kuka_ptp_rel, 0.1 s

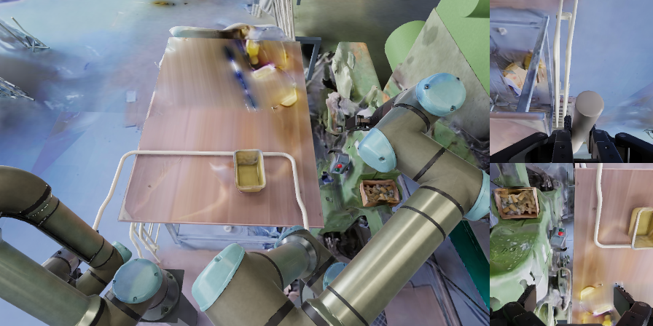R joints 44 -127 111 -96 -70 -42, 374 -337 462, 48 1 -88, 0 100 1, 88. L joints 148 -51 161 -231 -127 46, 194 539 44, 72 4 -69, -5 100 0, 18. Camera -167 2 1084, 56 0 -83, 3 -100 2

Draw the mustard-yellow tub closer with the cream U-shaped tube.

L: PTP_REL {A1 -1.06, A2 0.18, A3 -0.21, A4 -0.64, A5 0.59, A6 -1.12}
L: GRIP(0.0)
